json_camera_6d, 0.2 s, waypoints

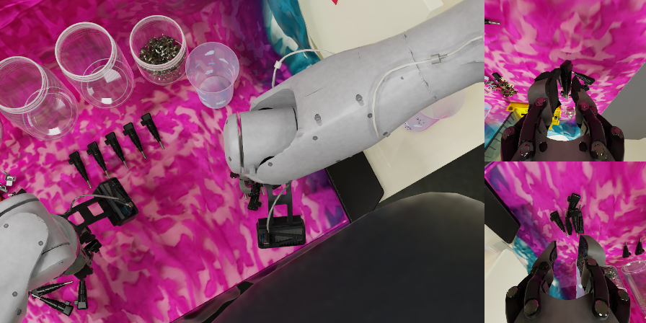R 31 22 959, 0 20 98, -99 10 -2, 30. L -257 147 962, 0 20 98, 59 79 -16, 14. Camera 1050, 0 -20 -98
{"right": {"position": [0.031, 0.022, 0.959], "rotation": [0.101, 0.975, -0.196, -0.995, 0.099, -0.023], "gripper": 0.030}, "left": {"position": [-0.257, 0.147, 0.962], "rotation": [0.805, -0.582, 0.117, 0.594, 0.788, -0.161], "gripper": 0.014}}

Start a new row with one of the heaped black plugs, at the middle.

{"right": {"position": [0.031, 0.022, 0.959], "rotation": [0.139, 0.970, -0.199, -0.990, 0.135, -0.032], "gripper": 0.030}, "left": {"position": [-0.253, 0.140, 0.959], "rotation": [0.779, -0.614, 0.124, 0.627, 0.764, -0.156], "gripper": 0.000}}
